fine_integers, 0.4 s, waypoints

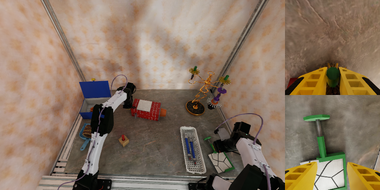R 210 -422 83, 28 -10 -95, 17 -97 15, 45. L 531 168 46, 32 6 -95, 95 0 32, 16. Camera -86 24 823, 69 3 -72, 4 -100 -1
21024,-42167,8274,29754,2840,4145,4524,53125,16793,4635,20626,20774,3933,1618

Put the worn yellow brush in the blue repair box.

21051,-42179,8297,29744,2854,4158,4542,53899,23956,8859,20575,20768,3905,440
